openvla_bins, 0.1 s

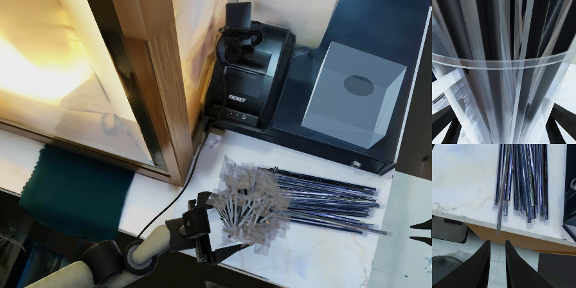R 346 152 904, -68 8 73, 11 -97 20, 14. L 48 139 936, 98 -16 14, 20 93 -30, 75. Camera 984, 0 -31 -95

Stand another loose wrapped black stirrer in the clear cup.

128 128 130 127 127 131 40 128 128 128 128 128 128 194
